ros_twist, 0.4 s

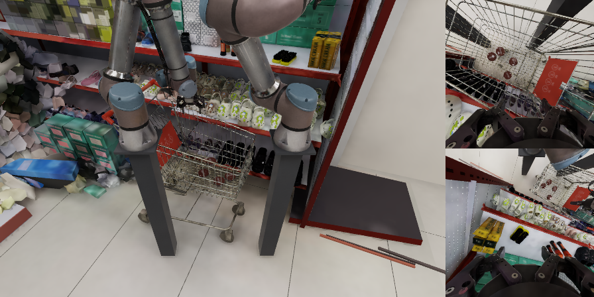R 377 -372 293, 49 1 -87, -3 100 0, 87. L 354 140 -215, 16 2 -99, -3 100 2, 87. Camera -799 -27 492, 77 0 -64, 0 -100 1

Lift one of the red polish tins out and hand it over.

right_twist: {linear: {x: 0.000, y: 0.000, z: 0.000}, angular: {x: 0.00, y: 0.00, z: 0.00}}
right_gripper: {position: 0.087}
left_twist: {linear: {x: -0.034, y: -0.089, z: -0.235}, angular: {x: -0.02, y: -0.03, z: -0.04}}
left_gripper: {position: 0.088}
